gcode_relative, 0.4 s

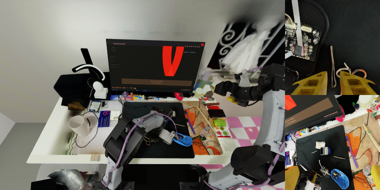R 354 -305 331, 58 32 -75, -11 -88 -46, 90. L 266 0 39, 1 1 -100, -91 41 0, 16. Camera -52 77 812, 64 0 -77, 0 -100 1

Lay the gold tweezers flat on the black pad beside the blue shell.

T1 G91 G1 X0.0 Y0.0 Z0.0 A0.0 B0.0 C0.0 S89.0
T2 G91 G1 X-0.8 Y-0.7 Z-11.2 A0.0 B0.0 C0.0 S15.9
